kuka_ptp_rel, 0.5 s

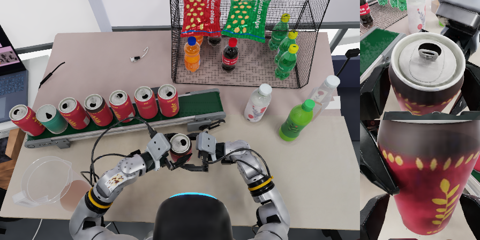R joints -39 -34 21 0 27 26 60, 294 30 117, 6 96 -26, 100 -4 6, 81. L joints -30 46 -8 -37 -59 51 -12, 293 31 169, 55 -78 -31, -82 -57 -4, 67. Camera 10 -6 853, 47 6 -88, 4 -100 -4

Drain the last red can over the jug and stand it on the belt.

R: PTP_REL {A1 14.66, A2 -17.48, A3 -19.73, A4 -0.60, A5 9.58, A6 -3.02, A7 9.61}
R: GRIP(81.6)
L: PTP_REL {A1 10.61, A2 1.31, A3 16.12, A4 -4.69, A5 -6.58, A6 0.45, A7 11.75}
L: GRIP(50.1)
